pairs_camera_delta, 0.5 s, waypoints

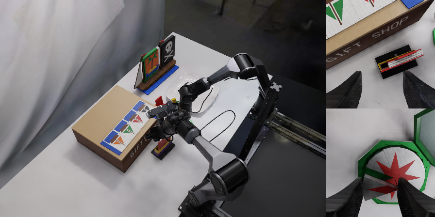R 97 72 1352, -1 60 80, 21 -78 59, 38. L -14 102 1132, -25 26 93, 88 -33 33, 47. Camera 1158, 0 -61 -79

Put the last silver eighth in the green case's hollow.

R: position x=+0 y=+8 z=+4 rotation rx=+0.3 ry=+0.6 rz=+0.0 grip=-12 | L: position x=+0 y=+0 z=+0 rotation rx=+0.0 ry=-0.1 rz=+0.1 grip=-1
